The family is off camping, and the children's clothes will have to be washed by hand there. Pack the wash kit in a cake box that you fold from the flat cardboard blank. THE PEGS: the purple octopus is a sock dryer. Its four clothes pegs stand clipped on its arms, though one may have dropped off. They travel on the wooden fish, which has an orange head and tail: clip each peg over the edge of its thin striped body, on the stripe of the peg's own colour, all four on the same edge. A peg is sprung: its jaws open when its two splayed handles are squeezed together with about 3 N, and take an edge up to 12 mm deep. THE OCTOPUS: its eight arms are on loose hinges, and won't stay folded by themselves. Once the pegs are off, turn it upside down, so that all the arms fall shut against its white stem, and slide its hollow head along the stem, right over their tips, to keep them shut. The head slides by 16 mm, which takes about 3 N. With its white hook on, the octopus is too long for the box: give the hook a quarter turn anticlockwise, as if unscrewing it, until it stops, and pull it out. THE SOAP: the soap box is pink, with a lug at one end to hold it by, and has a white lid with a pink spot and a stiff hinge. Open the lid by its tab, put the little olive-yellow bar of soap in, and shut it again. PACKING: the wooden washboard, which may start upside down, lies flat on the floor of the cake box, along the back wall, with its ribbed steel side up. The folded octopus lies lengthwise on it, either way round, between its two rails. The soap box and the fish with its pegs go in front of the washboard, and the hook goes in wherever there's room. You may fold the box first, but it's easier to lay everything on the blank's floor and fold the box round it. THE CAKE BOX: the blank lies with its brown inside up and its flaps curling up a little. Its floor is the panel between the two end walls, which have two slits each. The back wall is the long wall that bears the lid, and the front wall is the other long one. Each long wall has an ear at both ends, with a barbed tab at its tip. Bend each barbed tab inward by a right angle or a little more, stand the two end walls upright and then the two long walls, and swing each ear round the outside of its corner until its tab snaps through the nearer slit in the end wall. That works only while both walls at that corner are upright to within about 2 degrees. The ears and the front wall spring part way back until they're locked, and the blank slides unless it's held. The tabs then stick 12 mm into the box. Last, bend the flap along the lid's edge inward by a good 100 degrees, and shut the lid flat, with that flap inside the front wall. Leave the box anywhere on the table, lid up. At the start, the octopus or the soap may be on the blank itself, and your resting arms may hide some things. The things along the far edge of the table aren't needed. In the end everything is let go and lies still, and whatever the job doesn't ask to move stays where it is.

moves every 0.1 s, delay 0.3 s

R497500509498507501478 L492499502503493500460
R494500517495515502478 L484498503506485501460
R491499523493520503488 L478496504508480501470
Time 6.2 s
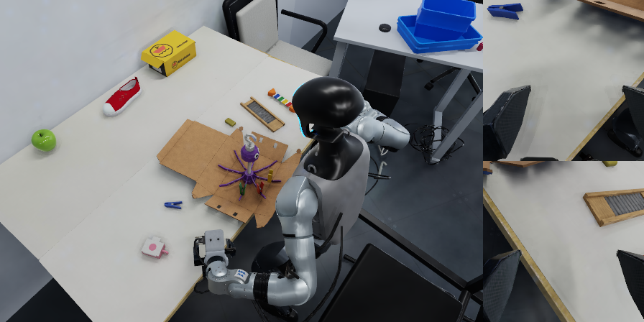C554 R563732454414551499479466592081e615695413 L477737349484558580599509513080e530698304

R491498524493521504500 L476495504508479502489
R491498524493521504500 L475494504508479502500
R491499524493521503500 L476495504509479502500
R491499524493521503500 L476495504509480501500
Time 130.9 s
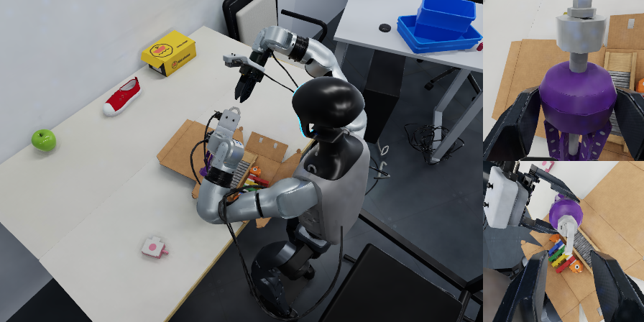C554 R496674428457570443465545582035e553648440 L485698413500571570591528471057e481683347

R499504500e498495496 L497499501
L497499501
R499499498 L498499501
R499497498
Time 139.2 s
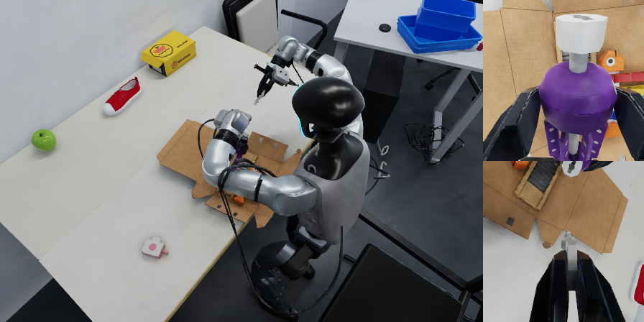C554 R514696455451573453417444499006e569668449 L497717417517596520584496447057e485671369

R525527496510491508495e522503499 L500520500489496510490
R525528490510491508495 L498520500489495510490
R529532486510491505495 L500519501489496509490e523499522
R518521488507493503495 L496512500492496507490e516496514
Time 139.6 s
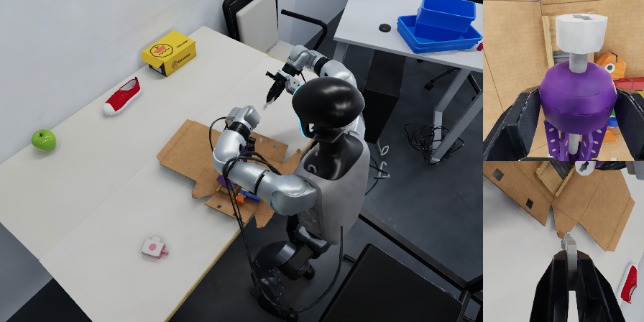C554 R522704458446573457424436487006e574672449 L500724418510599508586496449057e490673377

R510512491508494505495 L494507497495497504490
R509511491506495505495 L494504496498499503490
R513514490506496503495 L496502498
R509508492505496503495 L496501498
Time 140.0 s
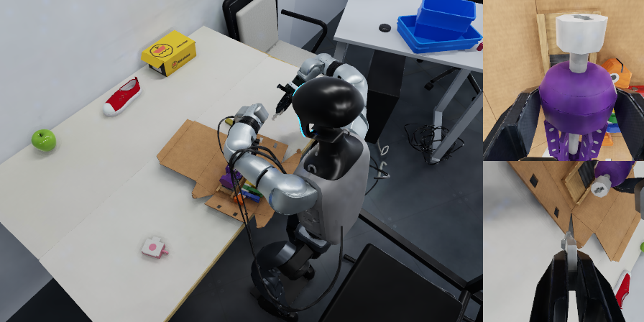C554 R530714454443572460432431474006e584674447 L502730420501600497588498453057e497673384

R508507494505497502495 L497501498
R507507495503497502495 L497501498
R507508495503498501495 L498501499
R507507495502498501495 Le501493501
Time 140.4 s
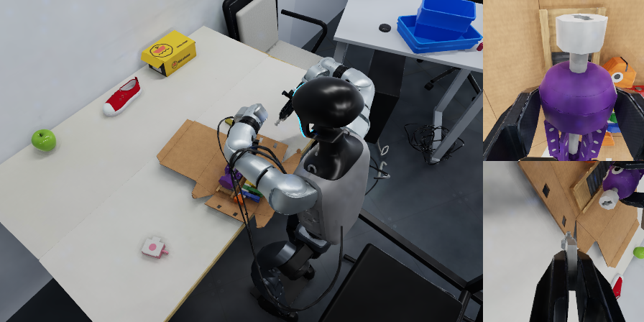C554 R533717451441571462436430468006e590676445 L501730419499600496588499453057e497673384

R507508494502498500495 Le501492501
R507508495502498500495
R506506495e505494498
R504504497e503494499
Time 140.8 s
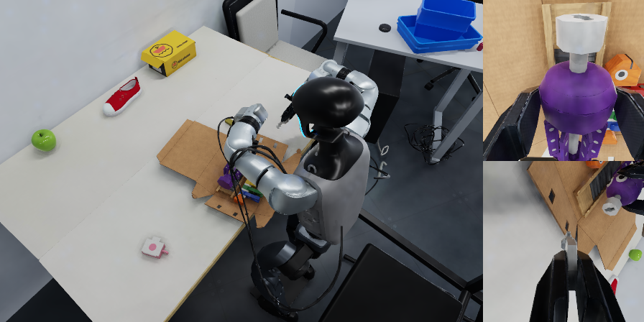C554 R535719450440570462439429465006e593677444 L501730419498600496588500453057e497672385

R505506497
R504506497
R504506497
R505506497
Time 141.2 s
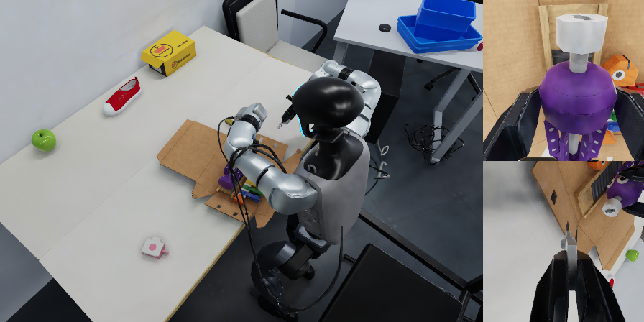C554 R535719449439570464441429462006e594676443 L501730419498600496588500453057e498671385

R504504497
R503503498
R501501499
hold
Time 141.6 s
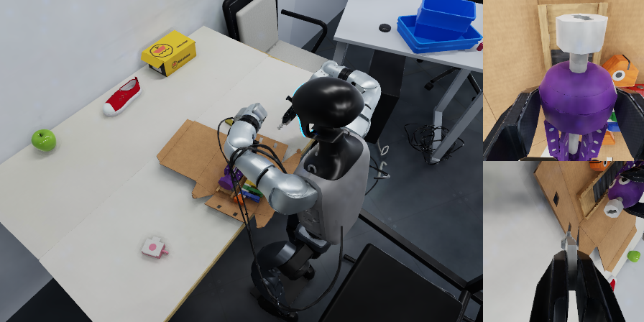C554 R536720449440571463440429462006e594676443 L501731419499600495588499453057e498671385

hold
hold
hold
L500505500
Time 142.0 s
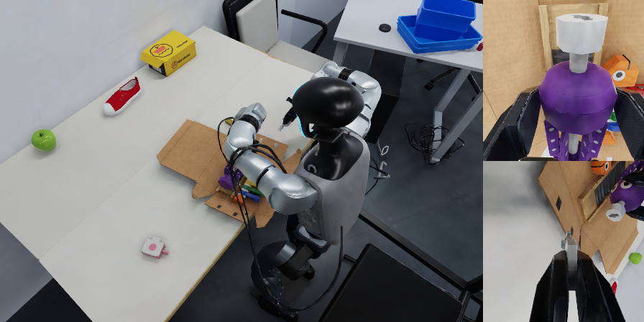C554 R536721448440571462440430463006e594676443 L501731419498600496588499453057e498671385

L500509500499499499490
L500509500
L500509499
L500510499
L501511499
L501510499
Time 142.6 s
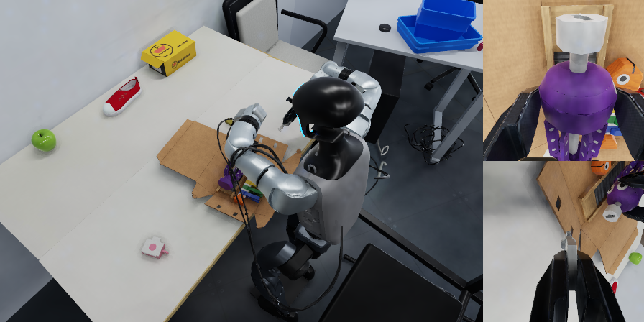C554 R536721448440571462440429463006e594676443 L500732419499600496589499454057e498672385

L500508499
L501507500e501498501
L501505500500501500524e501497501
L503504498500500499524
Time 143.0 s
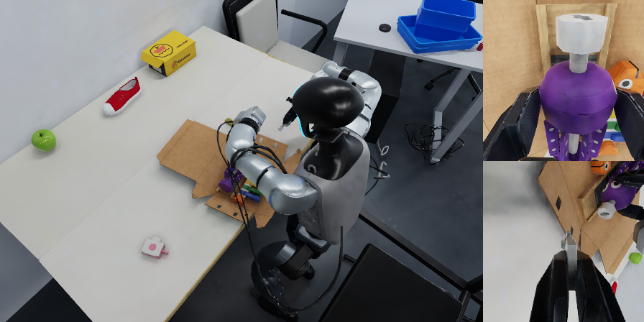C554 R536721448440571462440429463006e594676443 L501735419499600495589498454057e498674385

L503503499500501499517
L502502499
L503502498
L503502498
